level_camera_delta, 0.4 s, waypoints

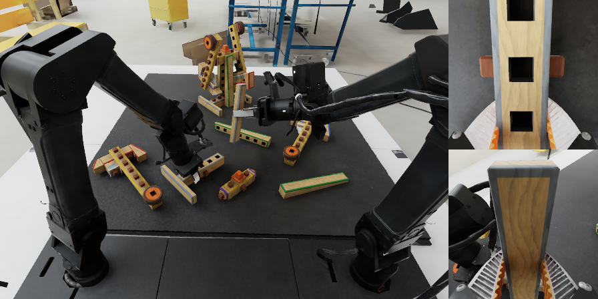R 52 342 563, -86 32 40, 50 31 81, 31. L -94 526 503, 19 97 16, 67 -1 -74, 31. Camera 557, 0 64 77, 100 -1 0

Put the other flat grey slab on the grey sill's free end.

R505505480462510500489 L510425515507526489488
